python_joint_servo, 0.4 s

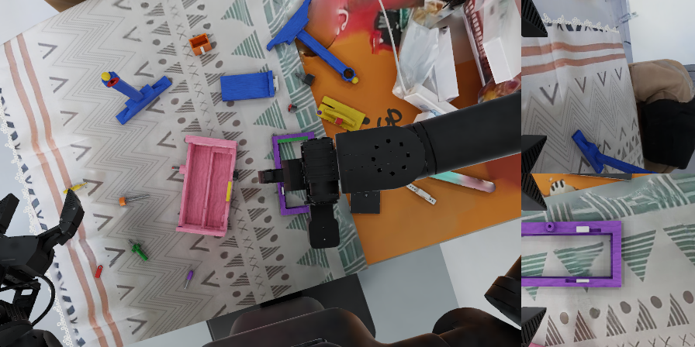R joints -91 -60 117 -142 20 9 75, 244 -136 57, 1 0 -100, 19 98 0, 108. L joints 30 16 39 -150 13 64 -37, 369 356 122, 78 -18 -60, -23 -97 -2, 108. Camera 271 -55 808, -1 -1 -100, -31 -95 1
right.servo_j([-1.581, -1.041, 2.046, -2.484, 0.355, 0.160, 1.317])
right.gripper.move(0.108)
left.servo_j([0.520, 0.273, 0.674, -2.621, 0.228, 1.118, -0.643])
left.gripper.move(0.108)

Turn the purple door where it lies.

right.servo_j([-1.573, -1.060, 2.067, -2.470, 0.376, 0.125, 1.298])
